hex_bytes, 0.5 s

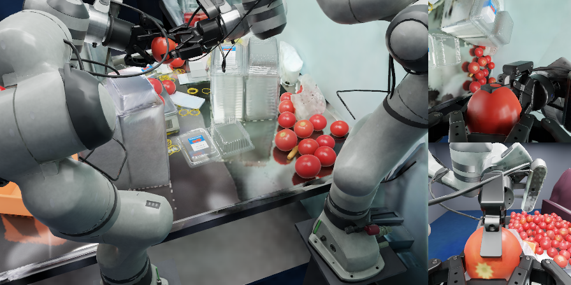R -143 532 943, -93 21 -30, -30 0 95, 65. L -128 533 949, 84 47 27, 45 -88 15, 66. Camera 1007, 0 68 74, 100 0 0

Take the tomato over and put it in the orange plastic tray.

8057E980980080080000C7E980780A8027ED812B33
